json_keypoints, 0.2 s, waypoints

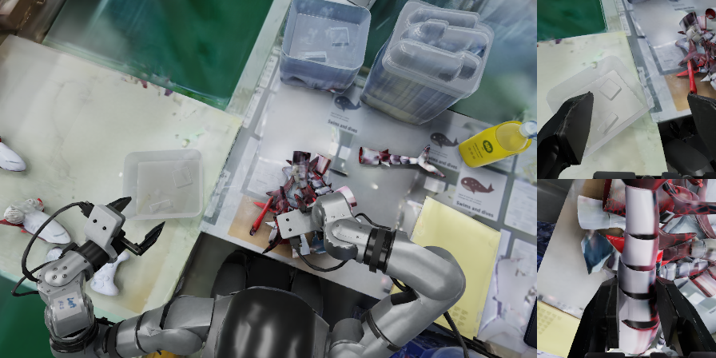R 224 -68 142, 0 -1 -100, 90 44 0, 29. L 161 276 231, 74 -33 -58, -38 -92 4, 80. Camera 149 39 858, 20 2 -98, 19 -98 2
{"right": {"points": [224.0, -66.6, 261.5, 202.4, -78.7, 141.6, 246.4, -57.3, 141.4]}, "left": {"points": [71.4, 316.0, 300.1, 141.6, 229.7, 232.9, 179.9, 321.8, 228.9]}}

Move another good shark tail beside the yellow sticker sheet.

{"right": {"points": [224.6, -66.1, 263.2, 215.4, -71.2, 143.3, 233.4, -62.5, 143.2]}}
